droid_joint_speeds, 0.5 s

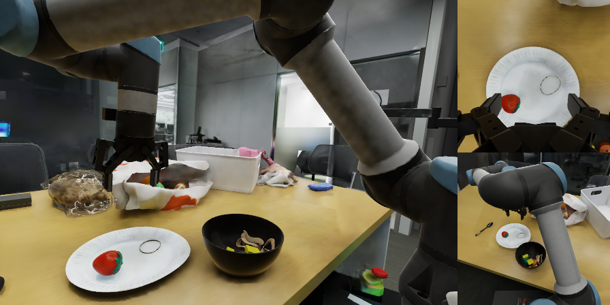R joints -321 -131 -64 109 -89 -133, 535 251 146, 6 2 -100, -14 -99 -3, 85. Camera 89 485 281, 62 -77 -11, -77 -63 6

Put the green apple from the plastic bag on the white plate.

[-0.47, -0.23, 0.45, 0.04, -0.09, -0.59, 0.00]
